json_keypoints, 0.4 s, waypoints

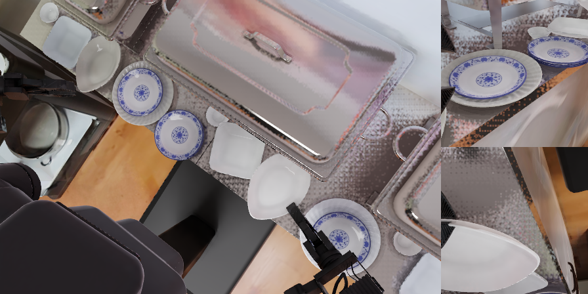R 230 -215 74, 21 69 -69, 20 66 73, 4. L 144 478 130, 53 -65 -54, -37 40 -84, 36. Camera 299 -114 862, -6 18 -98, 57 -80 -18
{"right": {"points": [203.8, -298.8, 156.6, 227.1, -223.3, 65.4, 232.0, -207.6, 82.9]}, "left": {"points": [80.3, 556.0, 195.1, 133.4, 489.0, 106.3, 154.2, 466.4, 153.7]}}

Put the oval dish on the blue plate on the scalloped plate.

{"right": {"points": [156.8, -146.3, 171.0, 180.4, -71.2, 80.0, 184.3, -57.7, 94.2]}, "left": {"points": [80.0, 555.9, 195.2, 132.8, 489.3, 105.7, 154.0, 466.0, 154.3]}}
